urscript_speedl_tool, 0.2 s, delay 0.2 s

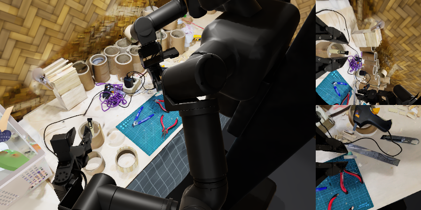R 6 807 740, 13 99 5, 44 -1 -90, 26. L -280 670 406, -15 31 94, 99 0 16, 39. Camera 865, 0 79 62, 100 0 0

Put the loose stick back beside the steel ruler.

speedl(in_tool([0.024, -0.001, -0.046, 0.02, -0.03, 0.23]), a=5) # right
rq_move(193) # right
speedl(in_tool([0.000, 0.000, 0.000, 0.00, 0.00, 0.00]), a=5) # left
rq_move(160) # left
